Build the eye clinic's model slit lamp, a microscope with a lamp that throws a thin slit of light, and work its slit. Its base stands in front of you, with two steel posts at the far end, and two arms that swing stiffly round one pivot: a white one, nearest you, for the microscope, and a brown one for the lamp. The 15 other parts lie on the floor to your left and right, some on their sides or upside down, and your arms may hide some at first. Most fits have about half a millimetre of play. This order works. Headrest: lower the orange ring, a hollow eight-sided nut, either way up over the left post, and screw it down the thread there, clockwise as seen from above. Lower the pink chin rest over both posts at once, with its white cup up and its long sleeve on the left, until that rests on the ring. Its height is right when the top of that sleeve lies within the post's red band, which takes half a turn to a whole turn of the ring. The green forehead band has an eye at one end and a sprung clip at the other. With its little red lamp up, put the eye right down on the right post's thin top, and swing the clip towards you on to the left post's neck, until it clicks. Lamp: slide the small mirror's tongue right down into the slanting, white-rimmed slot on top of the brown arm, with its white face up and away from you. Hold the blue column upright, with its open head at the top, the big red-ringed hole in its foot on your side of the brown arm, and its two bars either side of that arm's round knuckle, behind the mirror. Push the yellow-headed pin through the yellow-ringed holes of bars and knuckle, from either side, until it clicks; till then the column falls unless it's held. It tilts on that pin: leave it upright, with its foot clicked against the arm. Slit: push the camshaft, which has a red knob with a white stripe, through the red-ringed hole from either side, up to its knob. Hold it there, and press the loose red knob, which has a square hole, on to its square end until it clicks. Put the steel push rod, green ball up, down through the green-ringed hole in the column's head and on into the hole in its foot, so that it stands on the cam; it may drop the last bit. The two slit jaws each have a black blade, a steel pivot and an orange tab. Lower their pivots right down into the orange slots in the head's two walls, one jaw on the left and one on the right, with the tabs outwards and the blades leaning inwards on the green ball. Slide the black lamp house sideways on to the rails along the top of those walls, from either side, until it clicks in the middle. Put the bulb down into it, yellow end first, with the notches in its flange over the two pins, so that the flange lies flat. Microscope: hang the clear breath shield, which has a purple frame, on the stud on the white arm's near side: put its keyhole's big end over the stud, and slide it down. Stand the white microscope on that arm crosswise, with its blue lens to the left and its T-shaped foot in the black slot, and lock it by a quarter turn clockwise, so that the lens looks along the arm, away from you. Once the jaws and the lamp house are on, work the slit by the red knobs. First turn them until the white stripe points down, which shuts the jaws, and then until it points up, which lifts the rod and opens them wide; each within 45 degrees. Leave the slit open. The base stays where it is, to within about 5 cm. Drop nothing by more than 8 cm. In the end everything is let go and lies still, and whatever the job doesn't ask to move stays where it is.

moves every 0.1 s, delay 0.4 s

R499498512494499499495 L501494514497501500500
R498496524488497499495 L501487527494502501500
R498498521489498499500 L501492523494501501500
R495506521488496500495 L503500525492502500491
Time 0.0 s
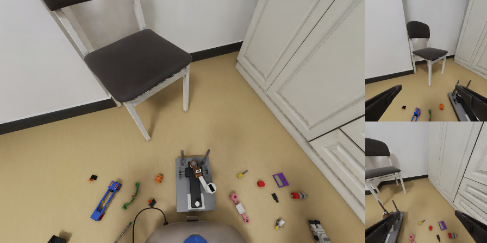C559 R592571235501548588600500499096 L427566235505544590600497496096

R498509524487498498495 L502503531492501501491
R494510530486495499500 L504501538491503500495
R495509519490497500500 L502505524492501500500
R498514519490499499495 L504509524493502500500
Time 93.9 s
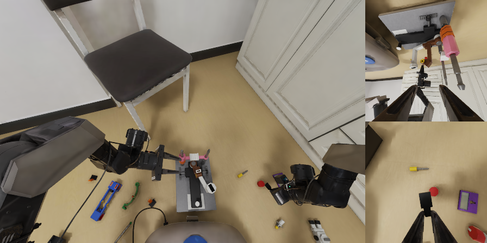C559 R599681265487598513588505547012 L496632281590544496505498600039

R464484510507490506490 L531512492502510501500
R464483508507491506490 L531513492502508502500
R464483507506491506490 L530512492502507501500
R464483506506490506490 L524510492501504500500
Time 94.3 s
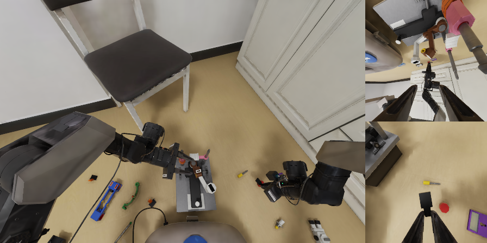C559 R587675270479596519581507558012 L507629279588545484521495598039

R463481505506490506490 L517511494
R465482504506491506490 L513509495
R464480503506491506490 L509506497
R464479502506491506490 L504503498
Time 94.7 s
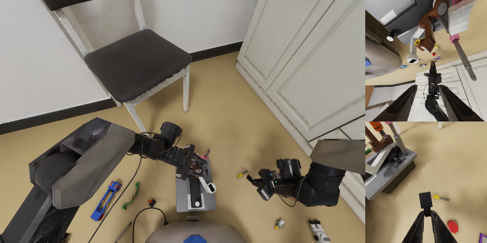C559 R575670273469592524574507567011 L519632278585547477530491595039

R465479501506491506490 L501503499
R466478500507491506490 L501502500
R465477498506491507490 L501502500
R467478498506491507490 L501502499
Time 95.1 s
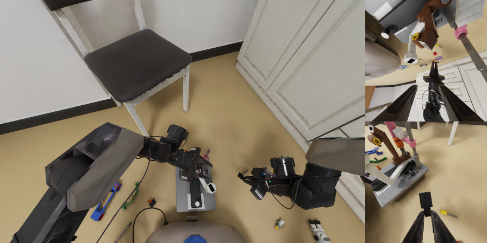C559 R563663275459587527565507576011 L523634276585547476531492595039

R470479498506492506490 L500502499
R474481497505493505490
R477484496504494504490
R481486497503495504490
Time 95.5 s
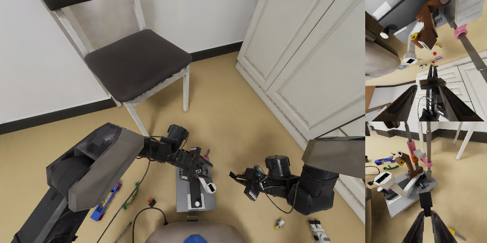C559 R551655275449581529555505583011 L523634276585547476531492595039

R486491497502496503490
R489492498502497502490
R490493497502497502490
R490493497501498502490
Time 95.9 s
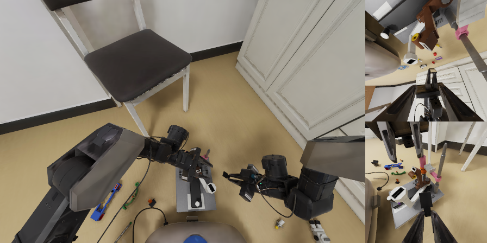C559 R542648274442576529548503588011 L523635276585548476531492595039

R491493498501498502490
R491493498502498502490
R491494498502498502490
R491495497501497502490
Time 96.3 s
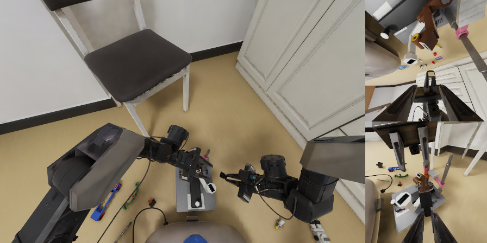C559 R539646274439574529545502589011 L523635276585548476531492595039

R494496498
R496498499
R497499499
R497500499
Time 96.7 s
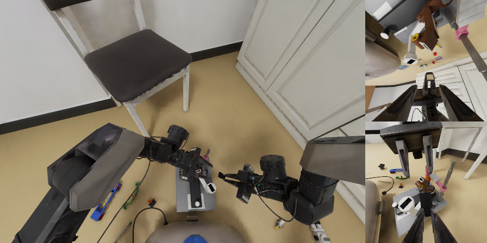C559 R536644273437572529543501590011 L523635276585548476531492595039

R497500499
R497500499
R498500498
hold
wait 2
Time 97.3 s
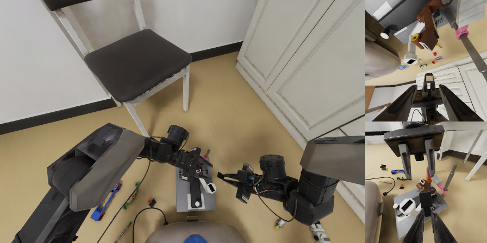C559 R536643273436571529542500591011 L523635276585548476531492595039

hold
L507503498
L513506496
L517508494
L516510494
L516510495
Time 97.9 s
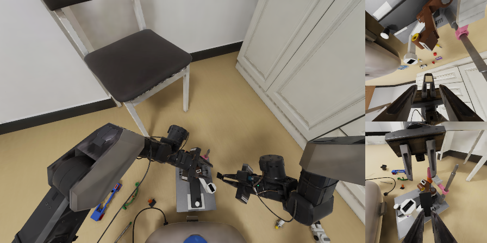C559 R535643273435571529541500591011 L523635276585548476531492595039

L516510495
L512507495
L507505497
L502502499
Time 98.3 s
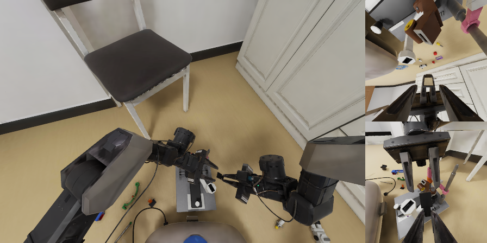C559 R535643273435571529541500591011 L529637274585548476531492595039

hold
L500500501500500501467
L500500501500500501467
L501499501500500500481
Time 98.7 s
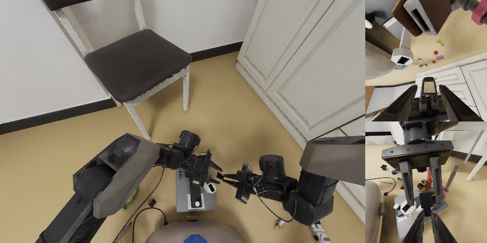C559 R535643273435571529541500591011 L533639273585547476531492595039

L501500500500500500489
L500500500500500500489
L500500500499500500489
R500500500500501500514
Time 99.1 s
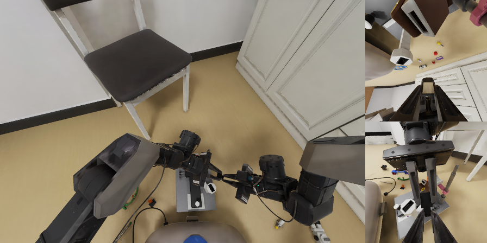C559 R535643273435571529541500591011 L533639273584548476531492595019

R500500500500500500512
R500500500500500500508
hold
hold
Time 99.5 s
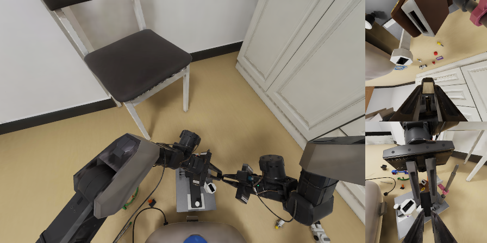C559 R535643273436571529541500591012 L533639273584548476531492595019

hold
R508493498
R516486496500501499500
R521481494 L495495501503501503490
R522480495500501499500 L491490502506502506490
R521494499498505496500 L493491498510503509490
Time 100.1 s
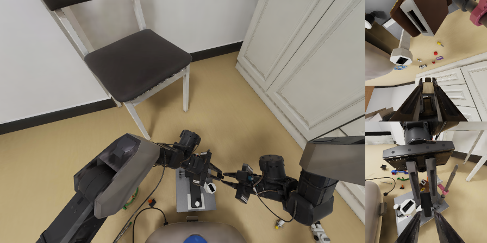C559 R535642273435571529541501591022 L533639274584548476531492595019

R519507503498509493500 L499490498513504510490
R507523504498510492500 L502492495511505510490
R497534502497510493500 L501494495510505509490
R491534500497507495500 L499496496508504508490
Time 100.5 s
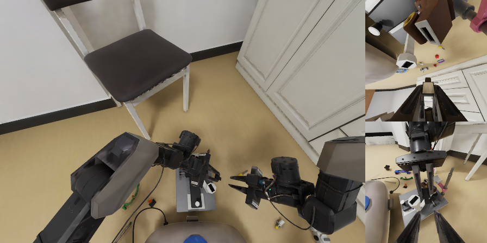C559 R541637269436572528542501591022 L530640273580555477533491594019

R487535498497507495500 L498496495508505509490
R488537499498509494500 L497495494510506510490
R490527497499505497500 L499494496507504506490
R494514494 L498494496507505506490
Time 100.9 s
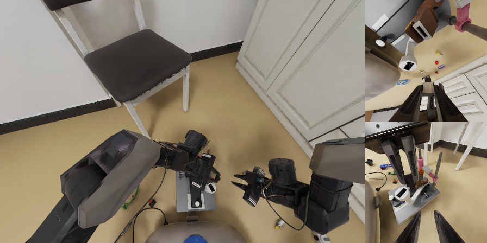C559 R545645272449579535555498584022 L530639271570569482541482590019

R499505497 L495497497511507510490
L494496495512507512490
R499500502 L496494494511508511490
R499500502 L495495496511508511490
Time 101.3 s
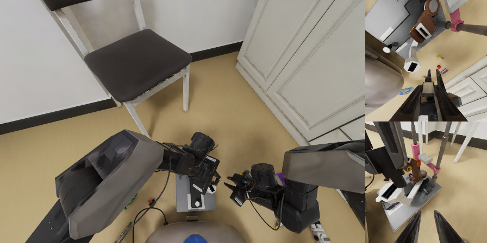C559 R541656272457583537562497579022 L529639269561578486549478585019

L494496498512508511490
L494497497512508511490
L494497496511508511490
L495497498511509510490
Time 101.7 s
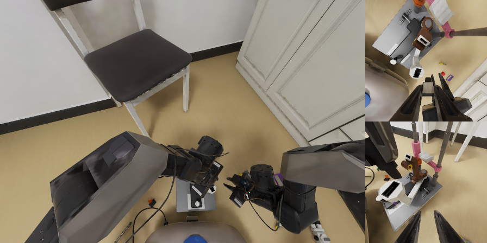C559 R541656272457582537562497578022 L527639268545589494561474575019

L496497499512509510490
L495500498511508511490
L494504494510509511490
L494503495510509511490
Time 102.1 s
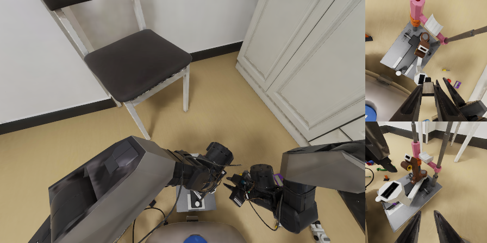C559 R541656272457582537562497578022 L524639267530595505573474564019

L494502496511509512490
L496500497511509512490
L496499496510509512490
L495499497510508512490
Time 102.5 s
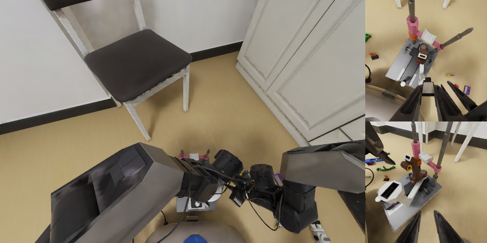C559 R541656272457582537562497578022 L521638267516597518583477550019

L495499498511508512490
L495499499510508512490
L494499499510508512490
L495503504507505508490
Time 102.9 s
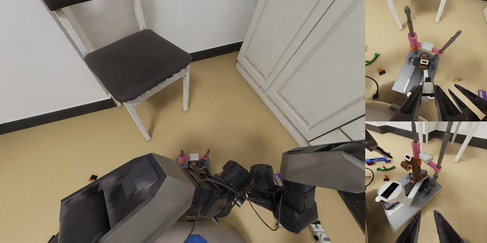C559 R541656272457582537562497578022 L519638267502595532592485537019

L496508506503502504490
L495509508501501503490
L494508509
L494506509501500502490
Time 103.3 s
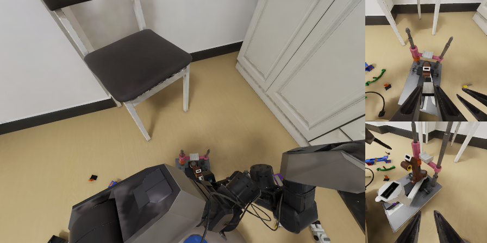C559 R541656272457582537562497578022 L517637268492588546596496526019

L495505508
L497505507
L498506507
L499505506
